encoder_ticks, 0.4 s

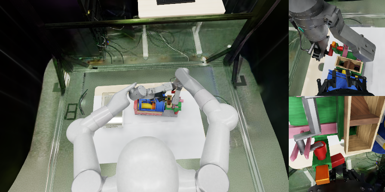R joints 80 24 -102 -42 -37 -50 37, 606 -209 130, 22 10 -97, 14 98 13, 13. L joints -68 16 77 -77 -39 39 -28, 509 -130 235, 27 -65 -71, -96 -20 -18, 21. Camera 30 4 1229, 43 -1 -90, -6 -100 -2
2959,2320,885,1572,1630,1479,2466,13,1271,2229,2929,1173,1604,2492,1732,21

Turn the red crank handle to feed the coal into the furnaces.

2973,2332,890,1553,1646,1476,2485,11,1271,2229,2929,1173,1604,2492,1732,21
